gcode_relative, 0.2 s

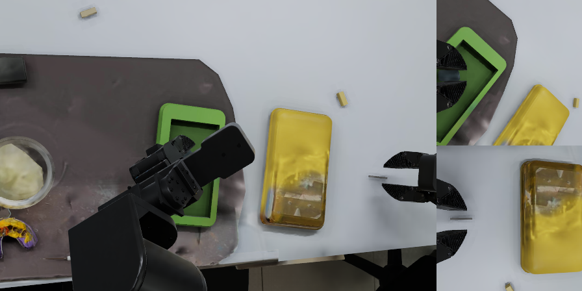R 266 -338 52, 2 22 -97, 99 -10 0, 26. L 300 17 65, 27 -42 -87, -83 -56 1, 14. Camera 284 191 858, 4 -27 -96, 0 -96 27

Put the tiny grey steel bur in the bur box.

T1 G91 G1 X0.0 Y0.0 Z0.0 A0.0 B0.0 C0.0 S25.7
T2 G91 G1 X19.2 Y22.7 Z5.6 A-0.1 B-0.3 C-1.9 S0.0
